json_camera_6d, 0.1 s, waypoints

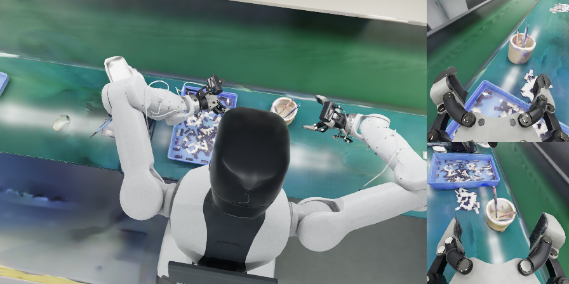R 363 -117 1306, -83 -31 46, 40 -91 10, 119. L 70 -183 1357, 91 -26 33, 35 90 -26, 120. Camera 1428, 0 -29 -96
{"right": {"position": [0.363, -0.117, 1.306], "rotation": [-0.383, -0.269, -0.884, 0.398, -0.911, 0.104], "gripper": 0.119}, "left": {"position": [0.070, -0.183, 1.357], "rotation": [0.229, -0.354, -0.907, 0.352, 0.898, -0.262], "gripper": 0.120}}

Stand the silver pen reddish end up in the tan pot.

{"done": true}
